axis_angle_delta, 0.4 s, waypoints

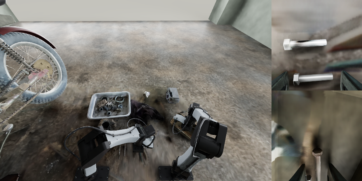R 273 -384 17, 0 0 -100, 84 -54 0, 28. L 151 -27 14, -2 2 -100, -100 0 2, 61. Camera -46 -13 825, 66 0 -75, 0 -100 0

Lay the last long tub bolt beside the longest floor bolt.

right position: 0.0 0.0 -0.4; rotation: 0.21 0.85 0.47 1.1; gripper: 2.8
left position: 0.7 -1.2 6.6; rotation: -0.87 -0.45 0.19 12.2; gripper: 6.3
